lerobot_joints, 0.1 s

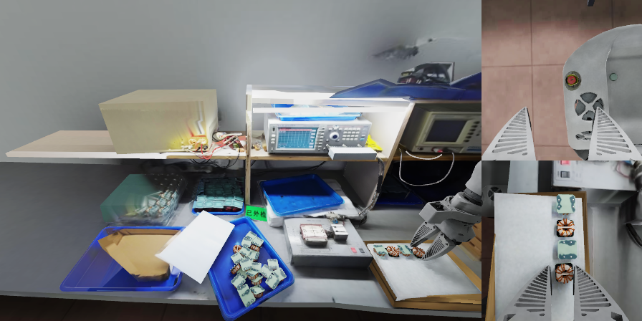R joints 37 -56 -146 -23 47 43 66, 474 -593 78, 5 13 -99, 100 -2 4, 41. L joints 99 5 -1 -118 0 63 -1, 88 273 -229, 10 5 -99, -7 -100 -6, 119. Base. Camera 46 25 676, 87 0 -49, 0 -100 0
{"right_j1.pos": 36.6, "right_j2.pos": -56.4, "right_j3.pos": -145.7, "right_j4.pos": -22.5, "right_j5.pos": 46.9, "right_j6.pos": 43.0, "right_j7.pos": 66.1, "right_grip.pos": 35, "left_j1.pos": 98.8, "left_j2.pos": 5.4, "left_j3.pos": -0.6, "left_j4.pos": -117.6, "left_j5.pos": 0.4, "left_j6.pos": 63.1, "left_j7.pos": -0.9, "left_grip.pos": 99, "forward.pos": 0.0, "left.pos": 0.0, "turn_left.pos": 0.0}

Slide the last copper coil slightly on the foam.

{"right_j1.pos": 38.8, "right_j2.pos": -51.9, "right_j3.pos": -167.8, "right_j4.pos": -19.8, "right_j5.pos": 68.3, "right_j6.pos": 46.4, "right_j7.pos": 66.9, "right_grip.pos": 70, "left_j1.pos": 98.8, "left_j2.pos": 5.4, "left_j3.pos": -0.6, "left_j4.pos": -117.6, "left_j5.pos": 0.4, "left_j6.pos": 63.1, "left_j7.pos": -0.9, "left_grip.pos": 99, "forward.pos": 0.0, "left.pos": 0.0, "turn_left.pos": 0.0}
